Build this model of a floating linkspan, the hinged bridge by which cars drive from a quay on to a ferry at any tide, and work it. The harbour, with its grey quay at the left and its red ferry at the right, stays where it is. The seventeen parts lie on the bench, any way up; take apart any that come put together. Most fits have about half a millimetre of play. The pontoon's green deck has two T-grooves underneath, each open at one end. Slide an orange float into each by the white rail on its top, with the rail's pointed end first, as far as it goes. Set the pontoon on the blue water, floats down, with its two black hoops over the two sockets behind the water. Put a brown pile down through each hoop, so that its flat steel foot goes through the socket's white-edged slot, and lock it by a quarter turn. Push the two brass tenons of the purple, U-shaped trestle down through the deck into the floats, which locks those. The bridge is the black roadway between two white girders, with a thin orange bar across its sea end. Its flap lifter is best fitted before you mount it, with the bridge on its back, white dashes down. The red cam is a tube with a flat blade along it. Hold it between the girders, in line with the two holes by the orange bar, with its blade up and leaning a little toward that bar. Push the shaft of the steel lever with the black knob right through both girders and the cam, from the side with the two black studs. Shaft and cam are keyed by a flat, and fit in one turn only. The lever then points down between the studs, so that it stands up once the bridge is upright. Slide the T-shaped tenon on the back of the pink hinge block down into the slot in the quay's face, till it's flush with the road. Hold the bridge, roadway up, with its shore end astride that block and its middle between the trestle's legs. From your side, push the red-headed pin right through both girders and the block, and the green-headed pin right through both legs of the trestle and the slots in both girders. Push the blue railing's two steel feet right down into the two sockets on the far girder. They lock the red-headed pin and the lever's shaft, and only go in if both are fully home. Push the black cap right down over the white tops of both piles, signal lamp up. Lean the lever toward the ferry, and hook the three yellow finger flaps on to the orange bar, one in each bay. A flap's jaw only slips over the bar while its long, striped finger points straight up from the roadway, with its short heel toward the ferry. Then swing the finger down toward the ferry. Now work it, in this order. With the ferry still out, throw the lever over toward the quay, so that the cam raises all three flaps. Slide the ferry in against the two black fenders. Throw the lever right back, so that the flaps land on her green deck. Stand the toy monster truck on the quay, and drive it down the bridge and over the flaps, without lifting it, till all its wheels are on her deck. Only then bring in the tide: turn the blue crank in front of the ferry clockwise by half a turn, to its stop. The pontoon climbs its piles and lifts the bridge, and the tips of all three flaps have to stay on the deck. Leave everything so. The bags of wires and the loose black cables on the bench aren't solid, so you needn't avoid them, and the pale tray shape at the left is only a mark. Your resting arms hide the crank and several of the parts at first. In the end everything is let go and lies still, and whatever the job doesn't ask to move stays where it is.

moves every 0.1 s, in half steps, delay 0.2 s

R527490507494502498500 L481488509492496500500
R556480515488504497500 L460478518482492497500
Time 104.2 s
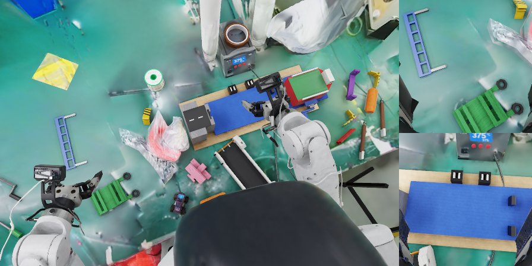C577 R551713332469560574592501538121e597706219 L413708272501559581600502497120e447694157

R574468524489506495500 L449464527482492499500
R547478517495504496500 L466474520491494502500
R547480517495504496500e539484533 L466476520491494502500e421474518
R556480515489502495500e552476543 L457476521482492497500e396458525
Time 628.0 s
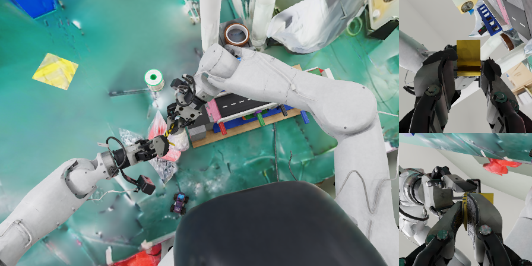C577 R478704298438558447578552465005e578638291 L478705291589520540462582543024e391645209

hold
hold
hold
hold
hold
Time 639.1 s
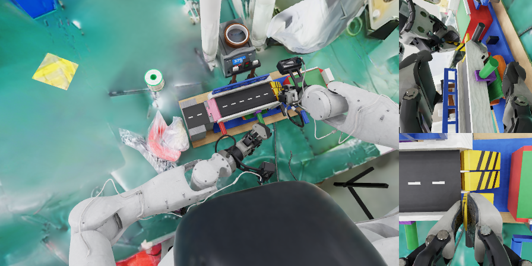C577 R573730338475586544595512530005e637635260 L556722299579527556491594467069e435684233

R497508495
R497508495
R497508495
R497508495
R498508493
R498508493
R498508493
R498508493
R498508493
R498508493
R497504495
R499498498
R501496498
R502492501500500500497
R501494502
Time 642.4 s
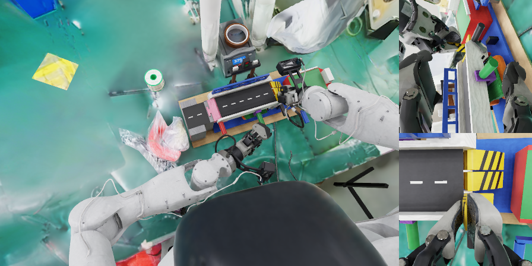C577 R573731337473586544594514531005e637636260 L556722299579527556491594467069e435684233

hold
R502504501
R502508501
R500510500
R500510500
R500506500
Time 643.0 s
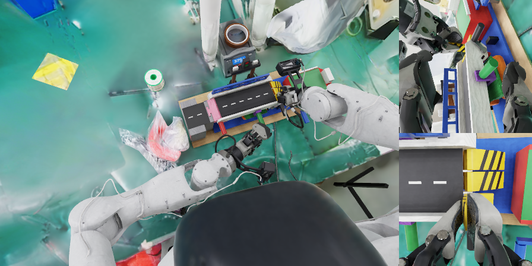C577 R572732337473586544594514531005e637636260 L556722299579527556491594467069e435684233

hold
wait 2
R504502501494502515497
R508500502490502530497
R514502504488502538497
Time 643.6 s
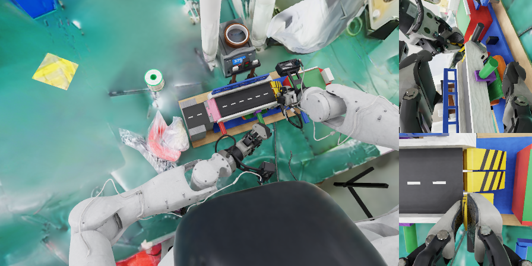C577 R572732337470585543594518530005e637636260 L556722299579527556491594467069e435684233

R514504504488500538497
R514504504488500536497
R514506504486502536497
R512506503486502536497
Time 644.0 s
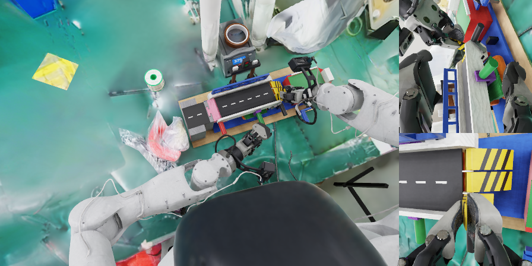C577 R574732338447577535584546528005e638639258 L556722299579527556491594467069e435684233

R512508503488500536497
R512508503488500536497
R511510505486500536497
R509510505488500536497
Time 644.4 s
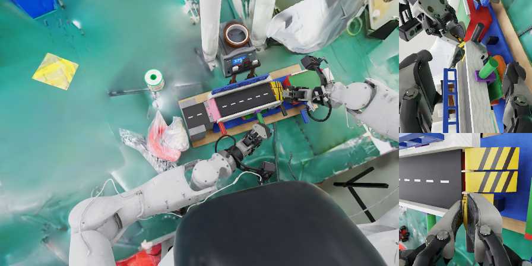C577 R576733338427562529568570522005e636643261 L556722299579527556491594467069e435684233

R509512505488500536497e470556525
R505510504493500519497e483542510
R501508502
hold
